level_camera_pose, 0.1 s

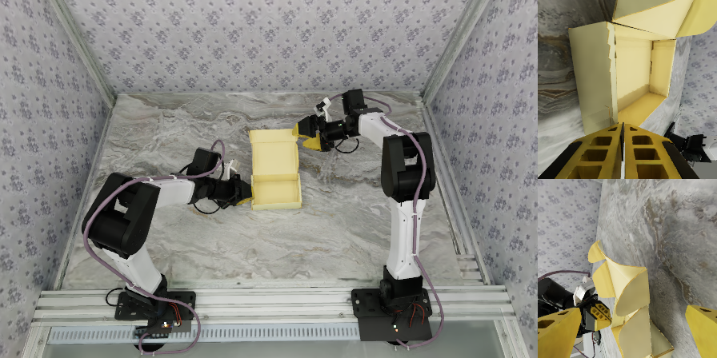R 100 840 654, -90 42 7, 43 87 23, 91. L -51 889 479, 80 59 13, 59 -81 3, 0. Camera 942, 0 86 52, 100 0 0
R525710413410542507543587523091 L487722370580559513559419503000

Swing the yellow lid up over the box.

R525709414409542507542587524092
